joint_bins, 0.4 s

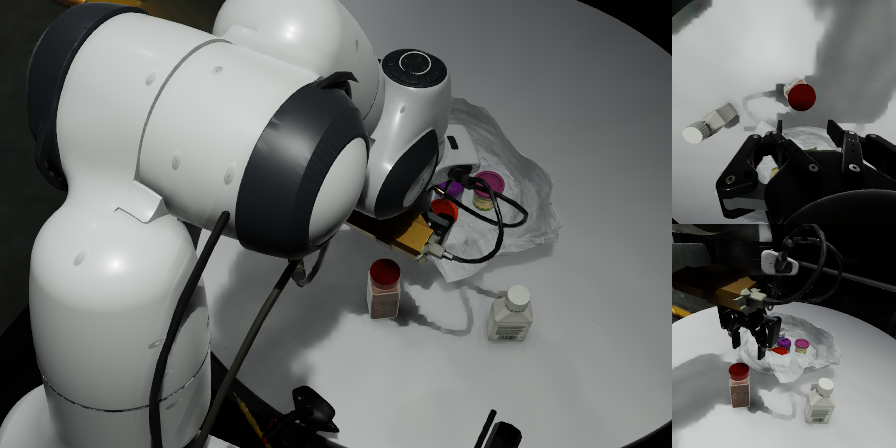R joints 6 12 -7 -141 1 154 1, 481 -10 133, -1 0 -100, 5 100 0, 68. Camera -90 -233 1101, 48 27 -83, 48 -87 0

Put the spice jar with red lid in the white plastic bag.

127 124 128 123 129 126 126 197
